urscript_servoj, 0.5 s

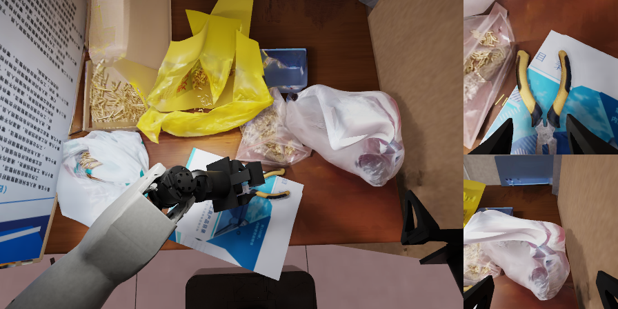R joints 37 -5 -5 144 -8 -38 -2, 389 -254 254, 93 -1 -36, -1 -100 0, 89. L joints 14 40 -45 -103 6 30 46, 450 25 48, 10 -69 -72, -99 -15 0, 48. Camera 356 71 694, 25 -2 -97, -4 -100 1
servoj([0.6458, -0.0901, -0.0917, 2.5060, -0.1347, -0.6629, -0.0268]) # right
rq_move(3) # right
servoj([0.2456, 0.6929, -0.7898, -1.7970, 0.1039, 0.5191, 0.7957]) # left
rq_move(119) # left

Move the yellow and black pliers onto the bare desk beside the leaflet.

servoj([0.6458, -0.0909, -0.0917, 2.5060, -0.1356, -0.6629, -0.0281]) # right
servoj([0.2510, 0.6835, -0.8030, -1.7933, 0.0841, 0.5357, 0.7948]) # left
rq_move(116) # left
